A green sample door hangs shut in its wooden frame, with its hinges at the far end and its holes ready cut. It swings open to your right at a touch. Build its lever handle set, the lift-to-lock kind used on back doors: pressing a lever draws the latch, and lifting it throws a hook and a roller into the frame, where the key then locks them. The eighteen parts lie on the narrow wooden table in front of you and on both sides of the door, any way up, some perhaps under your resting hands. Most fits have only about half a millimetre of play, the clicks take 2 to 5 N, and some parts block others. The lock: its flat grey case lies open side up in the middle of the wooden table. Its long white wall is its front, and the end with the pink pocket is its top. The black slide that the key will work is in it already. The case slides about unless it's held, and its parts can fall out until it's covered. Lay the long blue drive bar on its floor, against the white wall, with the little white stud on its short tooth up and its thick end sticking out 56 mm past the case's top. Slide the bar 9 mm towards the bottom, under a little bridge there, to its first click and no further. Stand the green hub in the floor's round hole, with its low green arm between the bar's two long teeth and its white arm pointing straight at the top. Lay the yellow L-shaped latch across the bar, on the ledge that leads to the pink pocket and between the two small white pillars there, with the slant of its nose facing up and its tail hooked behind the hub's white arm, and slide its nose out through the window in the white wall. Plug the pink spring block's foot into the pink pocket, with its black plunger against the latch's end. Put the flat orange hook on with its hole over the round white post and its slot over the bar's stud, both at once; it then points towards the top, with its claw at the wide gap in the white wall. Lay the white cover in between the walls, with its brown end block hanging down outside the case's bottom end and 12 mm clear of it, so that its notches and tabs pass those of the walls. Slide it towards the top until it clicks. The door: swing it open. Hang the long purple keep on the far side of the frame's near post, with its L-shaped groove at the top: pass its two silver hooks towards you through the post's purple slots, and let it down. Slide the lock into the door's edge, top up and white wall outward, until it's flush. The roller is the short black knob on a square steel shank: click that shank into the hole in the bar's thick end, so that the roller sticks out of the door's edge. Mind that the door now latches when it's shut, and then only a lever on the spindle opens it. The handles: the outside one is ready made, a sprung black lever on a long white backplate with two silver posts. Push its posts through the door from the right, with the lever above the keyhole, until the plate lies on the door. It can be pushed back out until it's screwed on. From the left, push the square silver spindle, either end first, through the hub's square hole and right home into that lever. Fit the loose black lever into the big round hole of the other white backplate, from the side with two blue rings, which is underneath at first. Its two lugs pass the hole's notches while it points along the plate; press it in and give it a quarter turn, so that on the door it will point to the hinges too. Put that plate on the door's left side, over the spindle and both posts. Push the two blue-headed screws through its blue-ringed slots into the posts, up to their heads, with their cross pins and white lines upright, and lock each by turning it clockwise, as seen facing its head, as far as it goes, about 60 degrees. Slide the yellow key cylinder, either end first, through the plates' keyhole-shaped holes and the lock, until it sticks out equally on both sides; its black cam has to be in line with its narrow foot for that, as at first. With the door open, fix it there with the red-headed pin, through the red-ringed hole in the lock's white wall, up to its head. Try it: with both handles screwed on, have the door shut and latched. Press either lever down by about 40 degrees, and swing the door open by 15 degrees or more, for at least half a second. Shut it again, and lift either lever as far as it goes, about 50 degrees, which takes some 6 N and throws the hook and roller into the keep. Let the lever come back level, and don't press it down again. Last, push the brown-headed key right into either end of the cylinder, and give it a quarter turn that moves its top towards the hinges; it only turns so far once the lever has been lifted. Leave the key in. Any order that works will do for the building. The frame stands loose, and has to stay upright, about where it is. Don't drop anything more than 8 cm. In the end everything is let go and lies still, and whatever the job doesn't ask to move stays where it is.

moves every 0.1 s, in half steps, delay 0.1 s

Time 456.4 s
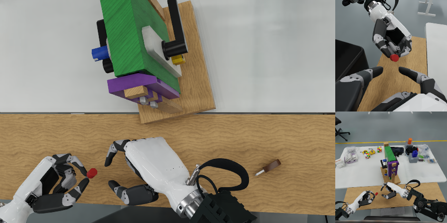C577 R437674241413546485478490597025e544637195 L424682240598517506488532594004e353635156

R517518512530496479500 L514518517507522530500
R517518512530496479500 L514520517507520530500
R519520512532496479500 L514518519507522528500
R519520512532496481500 L514518517505522528500e485510558
